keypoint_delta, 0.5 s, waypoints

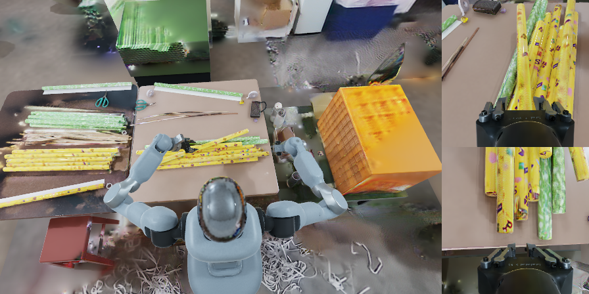R 318 1397 695, -23 89 40, -8 -42 90, 20. L -175 1332 689, 52 77 36, 37 17 -91, 48. Camera 1435, -1 89 45, 100 1 0

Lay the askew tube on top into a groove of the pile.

R496516496499499503500503495 L509532502486495529512507468
